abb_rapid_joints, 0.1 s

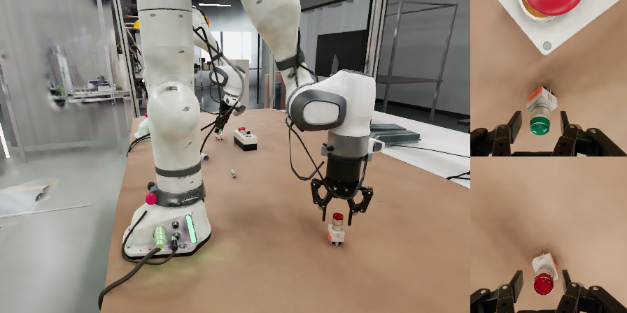R joints -3 0 -18 -157 0 156 -74, 369 -669 65, 0 0 -100, 80 -60 0, 57. L joints -18 7 -16 -146 6 131 -2, 301 335 57, -28 21 -94, -59 -81 0, 56. Camera -50 -1213 454, 26 91 -33, 96 -28 -1
T_ROB_R: MoveAbsJ [-3.5,0.4,-18.0,-156.6,0.2,155.6,-74.1], vmax, fine, tool0;
T_ROB_R: g_MoveTo 56.8;
T_ROB_L: MoveAbsJ [-18.3,7.4,-16.1,-145.6,5.7,131.0,-1.7], vmax, fine, tool0;
T_ROB_L: g_MoveTo 55.6;

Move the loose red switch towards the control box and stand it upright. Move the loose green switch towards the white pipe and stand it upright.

T_ROB_R: MoveAbsJ [-3.4,0.5,-18.3,-156.2,0.2,155.3,-74.3], vmax, fine, tool0;
T_ROB_R: g_MoveTo 56.3;
T_ROB_L: MoveAbsJ [-18.2,7.5,-16.2,-145.5,5.7,131.0,-1.6], vmax, fine, tool0;
T_ROB_L: g_MoveTo 55.9;
